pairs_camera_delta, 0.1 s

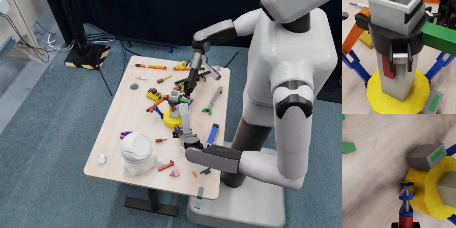R 81 -95 1368, -27 93 25, -59 5 -81, 14. L 40 72 1242, -17 -21 96, 98 -18 13, 21. Camera 1121, 0 -60 -80

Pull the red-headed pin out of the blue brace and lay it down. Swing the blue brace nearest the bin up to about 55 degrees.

R: position x=-5 y=+0 z=-8 rotation rx=+2.6 ry=+1.6 rz=-1.8 grip=-14 | L: position x=+0 y=+0 z=+0 rotation rx=+0.0 ry=-0.1 rz=+0.1 grip=-12
